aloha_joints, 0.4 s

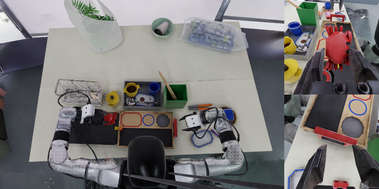R joints -26 -86 29 3 39 -22 76, 214 -183 103, -2 70 -72, 96 20 17, 41. L joints -45 89 -51 13 -73 -15 -86, 240 170 166, -1 -92 -38, -100 -1 5, 38. Camera -26 20 1103, 37 -1 -93, -3 -100 0
[-0.793, 1.557, -0.896, 0.233, -1.279, -0.254, -1.496, 0.46, -0.448, -1.507, 0.504, 0.048, 0.682, -0.384, 1.331, 0.50]

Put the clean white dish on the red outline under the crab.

[-0.797, 1.564, -0.894, 0.245, -1.282, -0.252, -1.497, 0.00, -0.464, -1.587, 0.532, 0.129, 0.463, -0.428, 1.389, 0.49]
